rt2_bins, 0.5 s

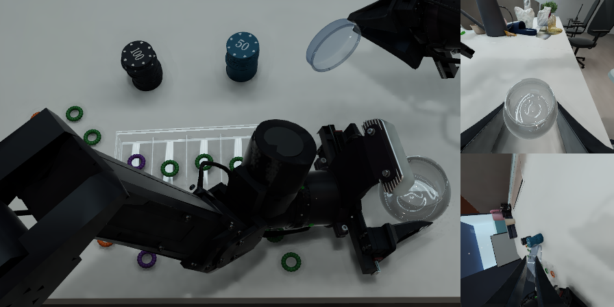R 457 -100 102, 40 78 -49, -23 -43 -87, 15. L 289 -144 19, 19 -92 -35, -98 -20 0, 75. Camera 5 3 685, 45 6 -89, 0 -100 -7

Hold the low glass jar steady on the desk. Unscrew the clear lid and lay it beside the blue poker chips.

0 141 140 122 129 129 138 255 128 128 128 128 128 128 156
